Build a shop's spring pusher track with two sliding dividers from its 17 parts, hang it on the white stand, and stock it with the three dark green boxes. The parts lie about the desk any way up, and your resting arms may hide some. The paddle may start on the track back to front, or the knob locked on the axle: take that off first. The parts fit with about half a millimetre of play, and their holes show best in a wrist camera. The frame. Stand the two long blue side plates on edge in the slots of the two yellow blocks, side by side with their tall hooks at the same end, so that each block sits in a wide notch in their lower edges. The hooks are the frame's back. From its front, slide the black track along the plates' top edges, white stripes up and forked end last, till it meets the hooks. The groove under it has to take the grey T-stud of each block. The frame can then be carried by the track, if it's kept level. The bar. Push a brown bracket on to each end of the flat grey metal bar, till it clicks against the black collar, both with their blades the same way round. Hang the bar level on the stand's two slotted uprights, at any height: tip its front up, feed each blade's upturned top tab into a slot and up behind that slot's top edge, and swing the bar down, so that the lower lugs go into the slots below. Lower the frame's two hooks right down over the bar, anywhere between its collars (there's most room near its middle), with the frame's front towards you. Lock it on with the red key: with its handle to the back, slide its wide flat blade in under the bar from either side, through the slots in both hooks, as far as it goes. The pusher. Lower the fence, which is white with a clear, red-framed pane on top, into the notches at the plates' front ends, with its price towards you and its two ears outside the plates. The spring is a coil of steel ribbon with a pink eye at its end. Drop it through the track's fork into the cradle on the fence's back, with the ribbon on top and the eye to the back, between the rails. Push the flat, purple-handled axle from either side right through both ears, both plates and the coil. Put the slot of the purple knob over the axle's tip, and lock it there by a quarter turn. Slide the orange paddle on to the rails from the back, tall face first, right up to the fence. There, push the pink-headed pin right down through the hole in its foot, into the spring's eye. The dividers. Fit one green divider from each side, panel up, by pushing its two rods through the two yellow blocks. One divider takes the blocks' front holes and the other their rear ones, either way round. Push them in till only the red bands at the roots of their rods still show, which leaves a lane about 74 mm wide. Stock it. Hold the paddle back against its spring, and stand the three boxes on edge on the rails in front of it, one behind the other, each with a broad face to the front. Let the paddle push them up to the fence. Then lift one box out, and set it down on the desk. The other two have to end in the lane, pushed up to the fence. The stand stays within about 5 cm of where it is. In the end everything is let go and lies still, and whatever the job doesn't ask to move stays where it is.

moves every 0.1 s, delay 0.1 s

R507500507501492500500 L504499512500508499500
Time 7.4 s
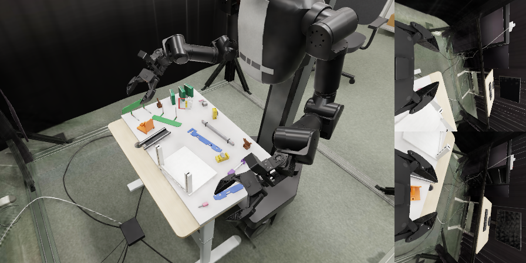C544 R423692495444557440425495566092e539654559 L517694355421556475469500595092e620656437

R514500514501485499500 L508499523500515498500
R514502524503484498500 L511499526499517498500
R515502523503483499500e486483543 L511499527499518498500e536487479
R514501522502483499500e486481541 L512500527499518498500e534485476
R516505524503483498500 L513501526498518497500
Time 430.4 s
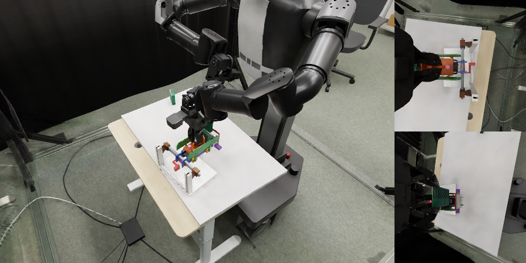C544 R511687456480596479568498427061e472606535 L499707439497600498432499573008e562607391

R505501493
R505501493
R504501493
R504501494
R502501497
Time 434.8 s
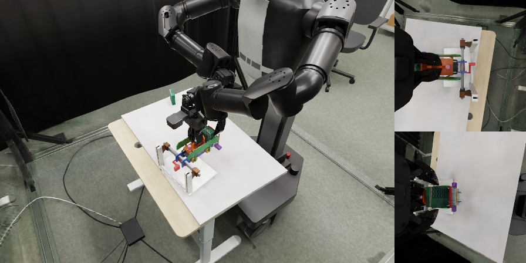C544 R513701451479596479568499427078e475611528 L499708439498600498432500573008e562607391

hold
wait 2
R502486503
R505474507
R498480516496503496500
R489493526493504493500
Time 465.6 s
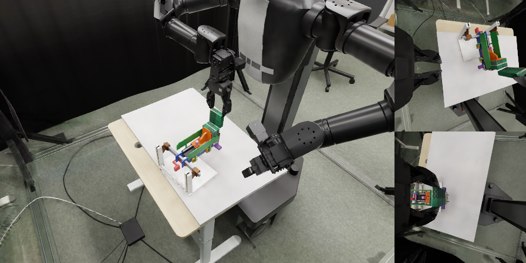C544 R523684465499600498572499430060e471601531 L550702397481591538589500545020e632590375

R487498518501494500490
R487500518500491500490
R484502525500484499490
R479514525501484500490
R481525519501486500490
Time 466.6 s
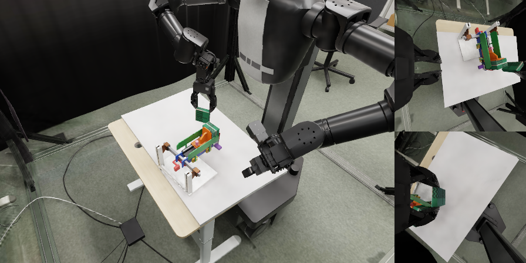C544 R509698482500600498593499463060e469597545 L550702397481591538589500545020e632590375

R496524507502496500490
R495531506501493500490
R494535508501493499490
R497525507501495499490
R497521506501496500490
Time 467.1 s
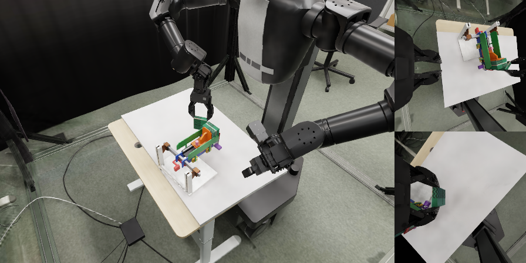C544 R506712484501600498596499472060e470602543 L550702397481591538589500545020e632590375

R498520506501496499490
R498519507502497499490
R498515505501497500490
R500513504
R500511505501498500490
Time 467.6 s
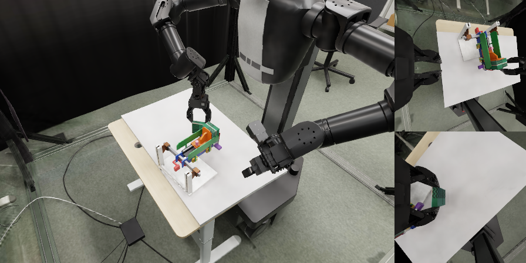C544 R504720485501600499598499478060e471605540 L550702397481591538589500545020e632590375

R500509504
R500509504501498499490
R500509504
R499509504501498500490
R500506504
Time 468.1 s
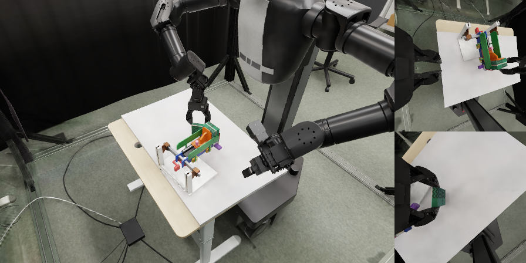C544 R503724486501600499598498481061e472606540 L550702397481591538589500545020e632590375

R501503504
R501502503
R501502503
R501502503
R501501502
hold
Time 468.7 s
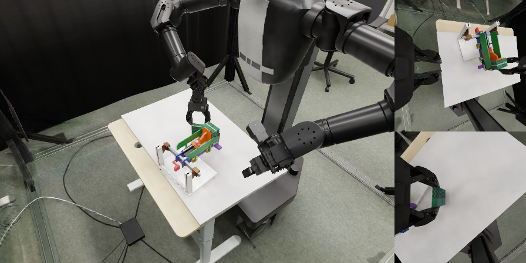C544 R503725486501600500598499481061e472607539 L550702397481591538589500545020e632590375

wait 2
R501505500
R501508500
R501508501
R500507500
R500505499
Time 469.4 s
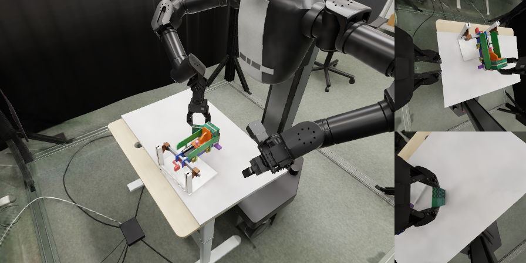C544 R504728487502600500598499482061e473608538 L550702397481591538589500545020e632590375

R500505499
R499507499
R500505500
R500502499
hold
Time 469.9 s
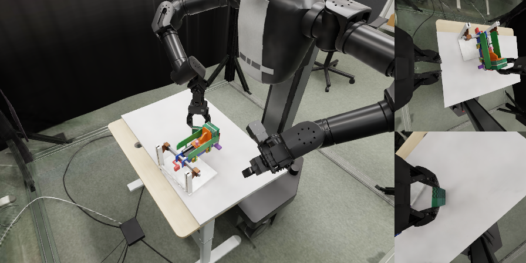C544 R504730486502600500598498482061e473609538 L551702397481591538589500545020e632590375

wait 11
R500502500500501500519
R500502500500501500519
R500501500500501500516
R500500500500500500507
hold
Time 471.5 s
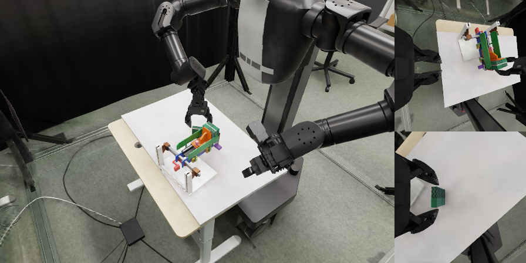C544 R504730487502600500598498482079e473609538 L551702397481591538589500545020e632590375

hold
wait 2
R499490499
R499480499
R498471498
R498466497
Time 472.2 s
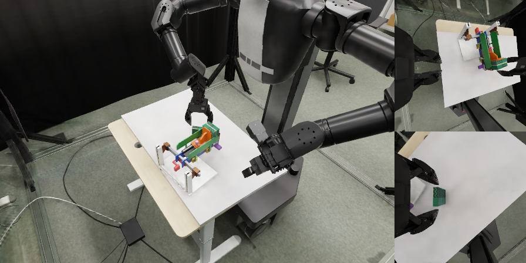C544 R504724487502600501598498482079e472606539 L551702397481591538589500545020e632590375

R498462497
R498459498
R497475497
R497491497
hold
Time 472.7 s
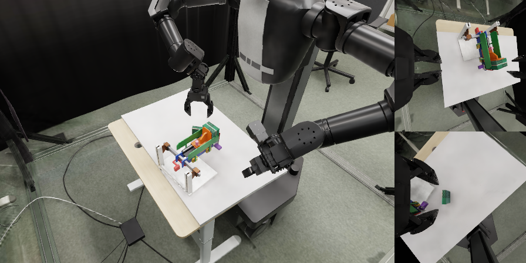C544 R504710487502600500598498482079e470599542 L551702397481591538589500545020e632590375

hold
hold
hold
hold
hold
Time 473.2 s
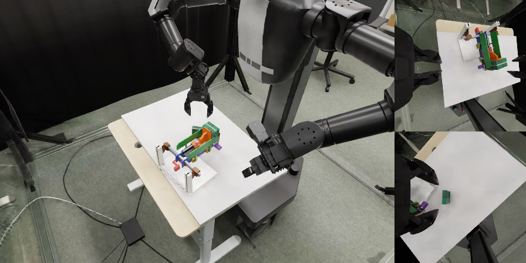C544 R504710487502600500598498482079e470599542 L551702397481591538589500545020e632590375

hold
hold
hold
hold
hold
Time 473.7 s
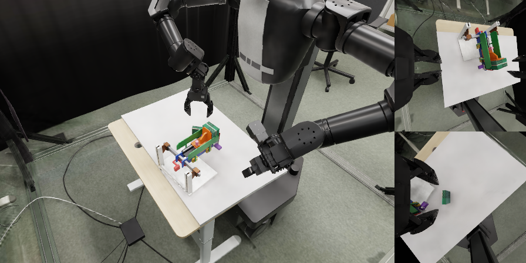C544 R504710487502600500598498482079e470599542 L551702397481591538589500545020e632590375

hold
hold
hold
hold
hold
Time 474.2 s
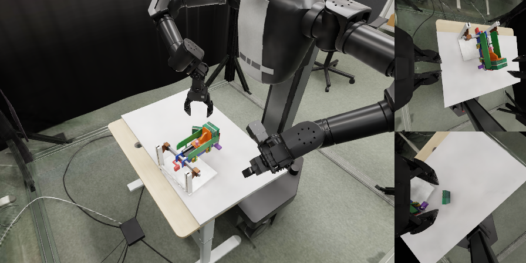C544 R504710487502600500598498482079e470599542 L551702397481591538589500545020e632590375

done
